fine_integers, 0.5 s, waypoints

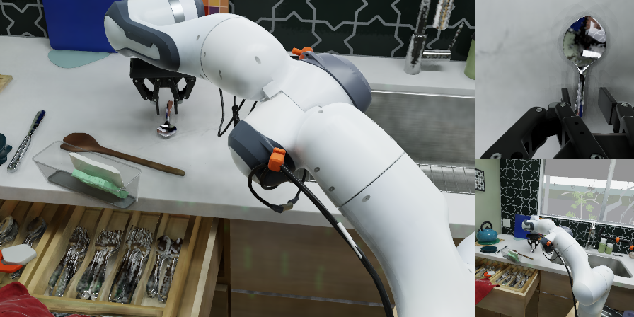R 745 -301 280, 5 -5 -100, 81 59 1, 37. Camera -19 553 1002, 44 -66 -61, -83 -56 0
74505,-30061,28008,13974,27365,-355,3651

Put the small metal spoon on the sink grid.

75230,-30377,25523,13874,27245,-356,3663
